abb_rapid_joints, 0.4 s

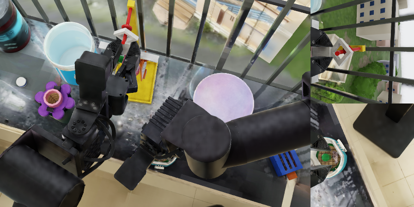R joints -59 -26 98 -114 29 53 78, 308 -11 33, 0 0 -100, 78 63 0, 28. L joints -8 20 -22 -135 32 58 16, 499 21 240, 81 -43 -39, -47 -88 1, 18. Camera 174 34 891, 28 -6 -96, -21 -98 0
T_ROB_R: MoveAbsJ [-59.4,-26.2,97.5,-114.0,29.2,52.5,78.1], vmax, fine, tool0;
T_ROB_R: g_MoveTo 28.1;
T_ROB_L: MoveAbsJ [-7.9,20.0,-22.1,-134.8,31.8,58.4,15.7], vmax, fine, tool0;
T_ROB_L: g_MoveTo 18.1;

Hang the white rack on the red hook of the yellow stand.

T_ROB_R: MoveAbsJ [-59.4,-26.2,97.5,-114.0,29.2,52.4,78.1], vmax, fine, tool0;
T_ROB_R: g_MoveTo 27.8;
T_ROB_L: MoveAbsJ [-7.9,21.1,-23.3,-133.4,31.6,56.2,15.9], vmax, fine, tool0;
T_ROB_L: g_MoveTo 0.0;
